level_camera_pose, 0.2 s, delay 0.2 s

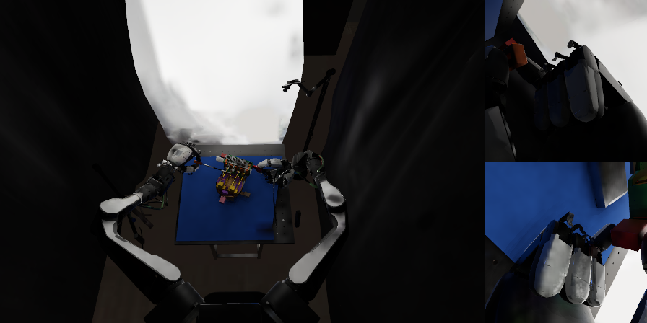R 78 1124 666, -83 0 56, 4 -100 6, 24, tips 47 98 66, 49 47 72, 27 75 4, 40 74 -11, 54 71 -26. L -195 1110 685, 87 49 1, 27 -49 83, 10, tips 31 -92 69, 27 -57 71, 13 -73 13, 26 -76 -3, 41 -77 -14. Camera 1206, 0 85 53, 100 0 0
R520781417417500556504400506024t500500500i500500500m500500500r500500500l500500500 L451777421587549501527451583010t500500500i500500500m500500500r500500500l500500500

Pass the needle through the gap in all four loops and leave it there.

R520781417417500556504400506000t500501500i500501500 L462777417587549501527451583000
